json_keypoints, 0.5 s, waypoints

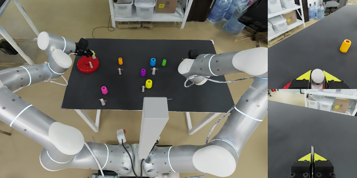R 715 -355 47, 65 28 -70, 40 -92 0, 3. L 706 356 118, 45 -50 -74, -76 -65 -2, 19. Camera -85 8 969, 50 3 -87, 4 -100 -1
{"right": {"points": [636.8, -388.2, 131.4, 710.7, -344.0, 47.1, 719.7, -365.0, 47.1]}, "left": {"points": [651.9, 416.3, 207.1, 691.3, 343.4, 118.1, 720.6, 368.6, 118.8]}}

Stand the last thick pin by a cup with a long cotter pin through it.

{"right": {"points": [542.9, -353.2, 141.1, 589.2, -281.3, 56.4, 604.6, -294.0, 56.3]}, "left": {"points": [550.5, 276.1, 218.0, 581.7, 199.2, 130.8, 599.3, 208.7, 131.0]}}
